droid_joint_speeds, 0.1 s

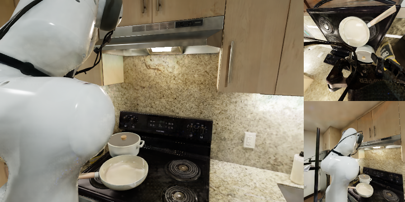R joints 19 30 36 -121 -77 128 100, 434 409 295, 54 -21 -81, -9 95 -31, 76. Camera -89 -262 640, 84 50 -21, 51 -86 0

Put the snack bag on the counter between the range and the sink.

[0.45, 0.54, -0.30, 0.45, -1.12, 0.11, 0.87, 0.13]
